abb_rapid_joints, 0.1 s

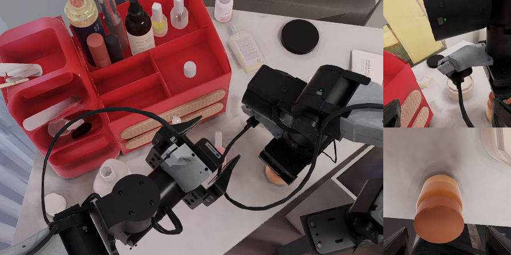R joints 41 71 50 -71 0 11, 132 -196 88, -2 -3 -100, 51 -86 2, 68. L joints -73 73 31 30 -16 6, 157 -57 200, 53 -82 -20, -85 -51 -16, 79. Camera -39 24 829, 34 -8 -94, -23 -97 0
T_ROB_R: MoveAbsJ [41.1,70.8,49.6,-70.9,0.4,10.8], vmax, fine, tool0;
T_ROB_R: g_MoveTo 68.2;
T_ROB_L: MoveAbsJ [-73.4,72.9,31.4,29.7,-16.3,6.1], vmax, fine, tool0;
T_ROB_L: g_MoveTo 79.5;

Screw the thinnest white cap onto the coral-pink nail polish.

T_ROB_R: MoveAbsJ [33.4,69.8,56.2,-75.9,0.3,-4.2], vmax, fine, tool0;
T_ROB_R: g_MoveTo 67.0;
T_ROB_L: MoveAbsJ [-72.7,76.8,38.4,20.8,-18.3,-2.8], vmax, fine, tool0;
T_ROB_L: g_MoveTo 76.3;
